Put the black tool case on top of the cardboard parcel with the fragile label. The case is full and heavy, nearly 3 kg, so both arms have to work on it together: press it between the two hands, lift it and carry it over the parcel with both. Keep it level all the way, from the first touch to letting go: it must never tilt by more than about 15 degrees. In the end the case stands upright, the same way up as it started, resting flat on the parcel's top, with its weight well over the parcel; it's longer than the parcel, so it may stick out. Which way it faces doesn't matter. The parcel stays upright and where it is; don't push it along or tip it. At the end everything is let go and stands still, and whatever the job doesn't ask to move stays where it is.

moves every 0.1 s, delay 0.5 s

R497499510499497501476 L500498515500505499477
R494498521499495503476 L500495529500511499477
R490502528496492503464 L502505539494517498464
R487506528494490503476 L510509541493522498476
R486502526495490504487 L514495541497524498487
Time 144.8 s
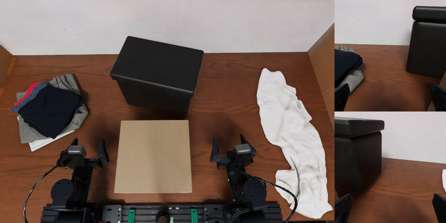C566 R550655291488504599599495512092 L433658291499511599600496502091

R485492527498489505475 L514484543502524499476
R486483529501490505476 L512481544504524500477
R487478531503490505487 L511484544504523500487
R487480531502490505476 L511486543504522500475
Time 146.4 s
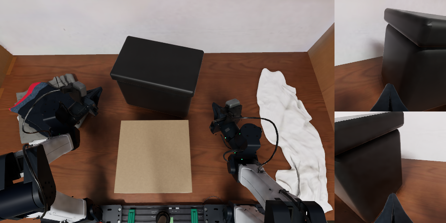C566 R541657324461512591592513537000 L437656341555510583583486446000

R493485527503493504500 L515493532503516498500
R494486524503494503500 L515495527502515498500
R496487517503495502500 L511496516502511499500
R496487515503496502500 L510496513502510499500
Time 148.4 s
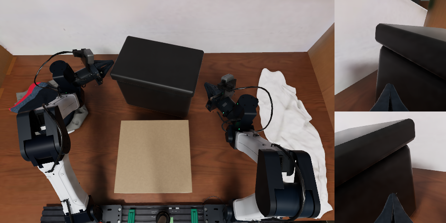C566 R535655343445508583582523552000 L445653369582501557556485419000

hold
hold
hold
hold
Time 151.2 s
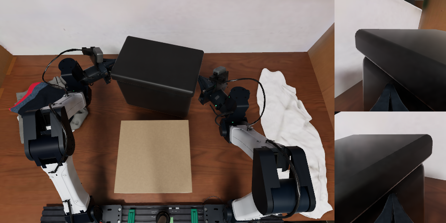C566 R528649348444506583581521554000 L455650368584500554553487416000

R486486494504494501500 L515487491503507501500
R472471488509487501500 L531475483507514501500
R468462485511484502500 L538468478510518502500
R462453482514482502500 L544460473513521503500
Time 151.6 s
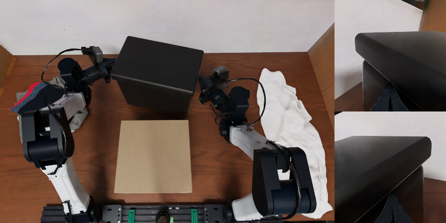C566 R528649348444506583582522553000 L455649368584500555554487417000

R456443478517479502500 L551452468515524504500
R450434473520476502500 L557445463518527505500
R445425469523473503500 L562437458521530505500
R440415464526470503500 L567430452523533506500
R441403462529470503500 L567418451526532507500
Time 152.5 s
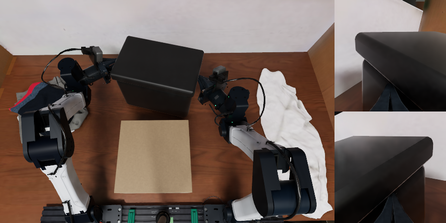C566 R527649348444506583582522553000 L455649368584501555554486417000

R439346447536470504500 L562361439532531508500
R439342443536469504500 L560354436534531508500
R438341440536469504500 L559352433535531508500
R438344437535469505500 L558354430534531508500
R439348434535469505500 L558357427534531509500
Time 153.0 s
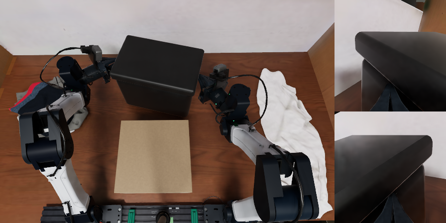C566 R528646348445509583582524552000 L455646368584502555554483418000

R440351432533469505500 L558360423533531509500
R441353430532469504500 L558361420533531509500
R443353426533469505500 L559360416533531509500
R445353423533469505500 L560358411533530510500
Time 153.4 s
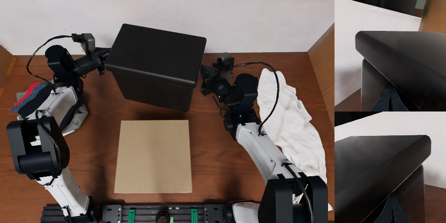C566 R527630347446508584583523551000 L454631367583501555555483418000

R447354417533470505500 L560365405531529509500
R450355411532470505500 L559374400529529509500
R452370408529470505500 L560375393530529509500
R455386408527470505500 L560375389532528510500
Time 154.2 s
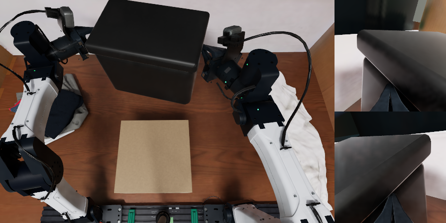C566 R523602341446508584583523551000 L451605361582500557556480420000

R468439400523472505500 L555445378523526510500
R469451401520472504500 L553453381521525510500
R469459404517472503500 L549457384521524511500
R470463408516472503500 L546458385521523511500
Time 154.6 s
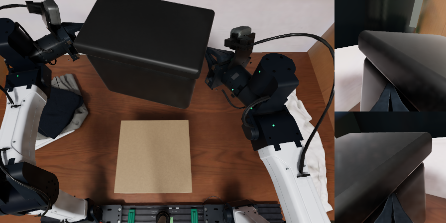C566 R523593329446507584583523552000 L450591349581497559558485420000

R471464411516472504500 L544458386522522511500
R473465414516473504500 L543460388521521511500
R475464417515473505500 L542464393520520512500
R477462420515474506500 L541467397519520513500
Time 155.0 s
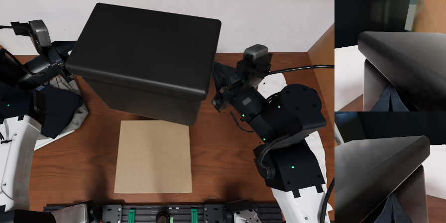C566 R525587311446502584582521553000 L452589331580495560559485420000

R477469430513475506500 L539470403518519513500
R476476438510476506500 L538474409517519513500
R477483447507477505500 L537479416515518514500
R477487457505480505500 L535483423513517514500
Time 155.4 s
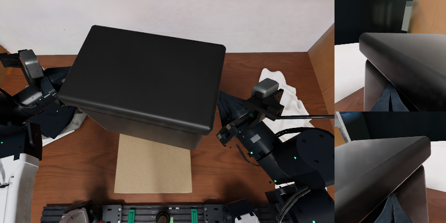C566 R525587293444501583581521554000 L452589312578493562561486422000

R477493467504482505500 L534487432513516514500
R477496473504483506500 L533490438513515514500
R477500480503485506500 L533494445513516514500
R477502484503486505500 L532496451513516514500
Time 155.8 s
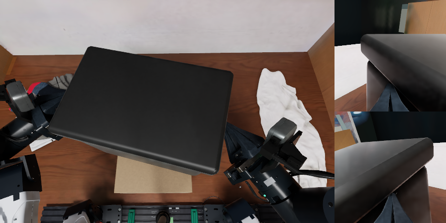C566 R526585275440497580578521559000 L453588296577490563563489423000

R476503488503487505500 L531497457512517514500
R476503491503487504500 L531497460511517514500
R473503492503486503500 L530496463510517514500
R470503490502484502500 L529495464510517514500
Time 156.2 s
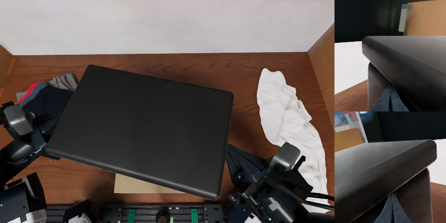C566 R526589267437497578575522562000 L453591287575490565564488424000

R465504489501482501500 L528493466509518513500
R462506488500480499500 L527492467508519513500
R465506491499483498500 L523490473507516511500
R467507493499484498500 L518492480503514508500
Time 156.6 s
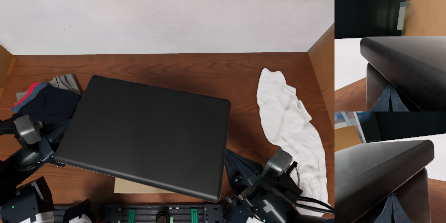C566 R527595267440498580577523559000 L454598285576490564563487423000

R473507496499488498500 L510495490501509505500
R479508500499492498500 L502498500500504502500
R488504501500495499500 L494497505500500500500
R497501502501499500500 L486497510500496499500
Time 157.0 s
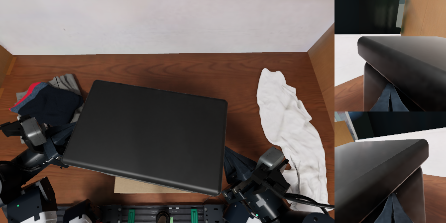C566 R528600269444502583581522554000 L454601285577491563562486422000

R502501500 L481496510500496499500
R508500498501497500500 L476497510500497499500
R503502498501495499500 L480502510495499496500
R488504494500489498500 L485513513486501491500
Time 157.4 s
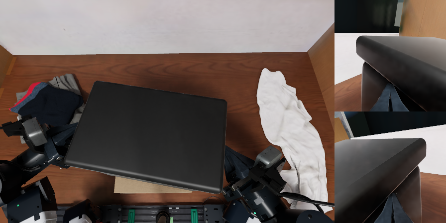C566 R529602270447504584583521552000 L454602285578492562560486422000

R479504492499486497500 L489513512486501492500
R484504495499490497500 L491508509492500495500
R490504499500494497500 L491506509495499497500
R493503501500496497500 L491506509496499497500
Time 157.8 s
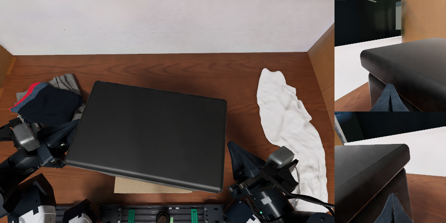C566 R535601272454501589587522544000 L452598284577488562563500422000

R494503502500497498500 L492506508496499498500
R495503502 L495504505
R497503504 L498501501
R498503504
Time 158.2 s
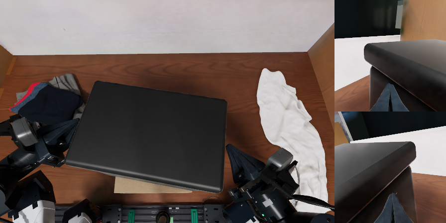C566 R532601270447501585583523551000 L450599285578490562561491422000

R499503504
R501503503
R501503502
R500503502
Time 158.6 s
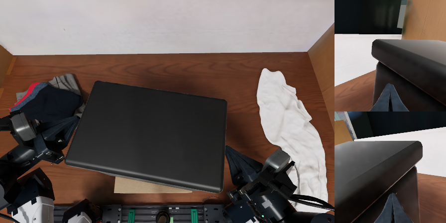C566 R531601269444501583581521554000 L448601287577491563562485423000

R500503502
R500503501
R500504501
R500503501
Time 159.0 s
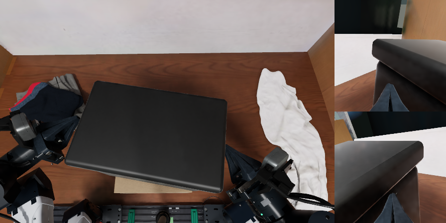C566 R531601270444502583581521554000 L448601287577491563562485423000

hold
hold
hold
R507500504499505500500 L494498502500498499500
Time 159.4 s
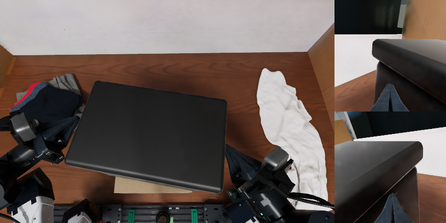C566 R531602270444502583581521554000 L448601287577491563562486423000

R514499509500510500500 L489498505500495499500
R525498514500516500527 L481499508497493497527
R531498517500520500527 L478497508498491497527
R522498511500514500520 L484495505499493499519
R515498507500510500540 L486493504500494499540
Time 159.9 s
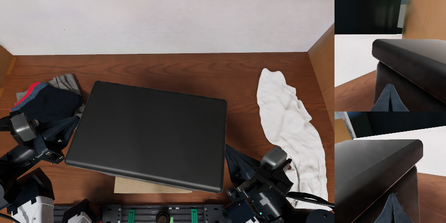C566 R531602270444502583582521554000 L448601287577491563562487423000

R516497506500510500537 L487490502502494501538
R519497507500512500524 L487490502502494501524
R519496507500511500506 L489491502502495500505
R513496504500507500500 L494491502502497500500
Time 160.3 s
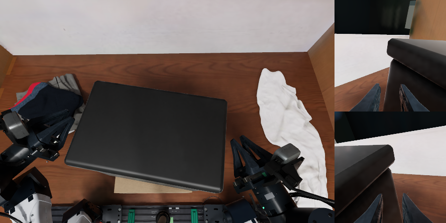C566 R539602274461502592590521537025 L442602290571491569568483428025

R509495502500505500528 L494492502501498500528
R504495499501502500528 L494491501500497499528
R507494499501504500516 L493491501501497499516
R509494499501505500500 L494491500501497500500
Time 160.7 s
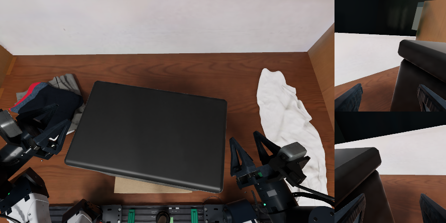C566 R543602276470503595594521529063 L438602291567492574572483433063

R510493500501506500500 L493492501501497499500
R509493499501505500500 L495492501500497499500
R507493499501504500500 L497492501
R506493498502503500500 L499491499
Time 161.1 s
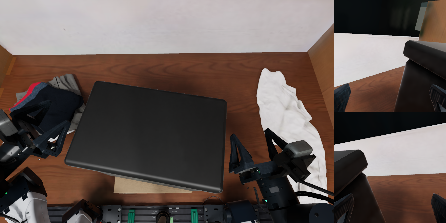C566 R547603278477504597595521522089 L435602292565492576574483435089

R503493498 L501490498503499502500
R502493497 L501490499
R501493497 L501491499
R502493497 L501493499
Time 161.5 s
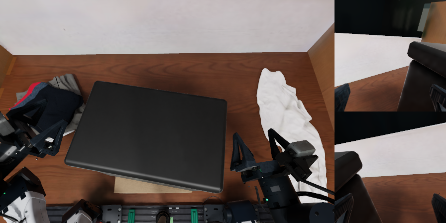C566 R549603278481504598596521518090 L433602292563492577575481437090

R502493497 L501496499
R502493497 L501497500
R501494497 L500497500
R500496498
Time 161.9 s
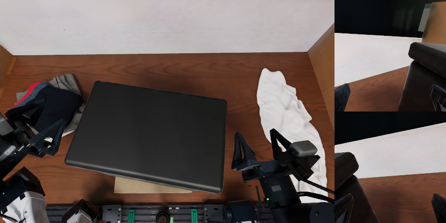C566 R550603278483504598596521516090 L433601292563492577575482437090

R501498499
hold
hold
hold
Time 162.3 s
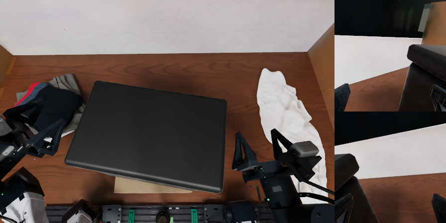C566 R550602278483503598597521516090 L433600292563491578576483437090

hold
hold
hold
hold
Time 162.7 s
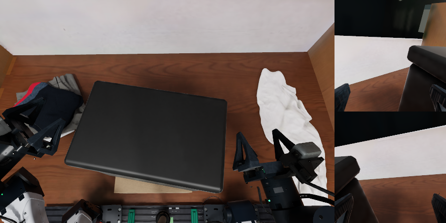C566 R550601278483502599597521516090 L433600292562491578576483437090

hold
hold
hold
hold
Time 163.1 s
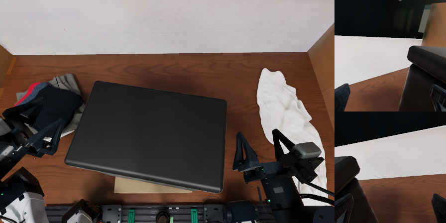C566 R550601278483502599597520516090 L433599292562491578576483437090

hold
hold
hold
hold
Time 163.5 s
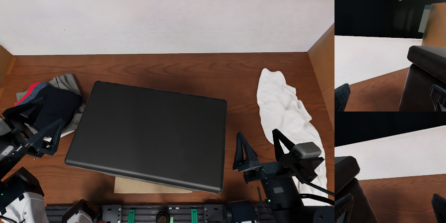C566 R550601278483502599597520516090 L433600292562491578576483437090

done
